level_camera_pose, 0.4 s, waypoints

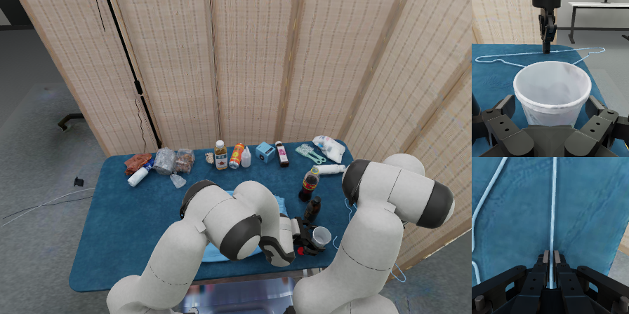R 616 1077 465, -1 100 2, 95 0 31, 5. L 352 1047 431, 93 36 7, 7 -1 -100, 85. Camera 1098, 0 76 65, 100 1 0
R654769366499600502595500531005 L588762358593536507507499400085

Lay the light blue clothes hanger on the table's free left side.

R654734369499600501596501528000 L561746357590543507510496401085
